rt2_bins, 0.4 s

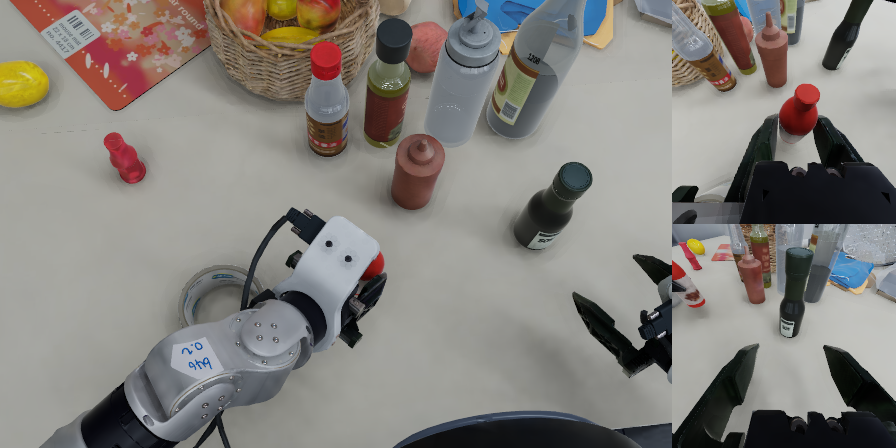R 245 -221 81, 83 35 -43, 39 -92 0, 69. L 289 6 82, 55 -58 -60, -73 -69 0, 33. Camera 99 58 668, 37 -4 -93, -12 -99 0

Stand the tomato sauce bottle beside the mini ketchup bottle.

0 128 128 128 128 128 128 37 155 158 129 129 129 167 185
